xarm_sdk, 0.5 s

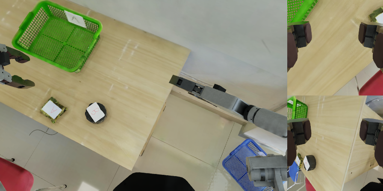R 595 -54 855, 47 61 -64, -9 -69 -72, 100. L 604 575 838, 18 -15 -97, -94 -33 -12, 100. Camera 273 26 1712, 30 7 -95, 10 -99 -4
right.set_servo_cartesian([594.7, -53.9, 855.0, -131.3, -15.7, -24.2])
right.set_gripper_position(845)
left.set_servo_cartesian([603.9, 575.2, 837.8, -172.7, -11.4, -71.9])
left.set_gripper_position(837)

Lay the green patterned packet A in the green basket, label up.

right.set_gripper_position(850)
left.set_servo_cartesian([522.5, 524.1, 814.6, -178.6, -11.7, -107.0])
left.set_gripper_position(846)
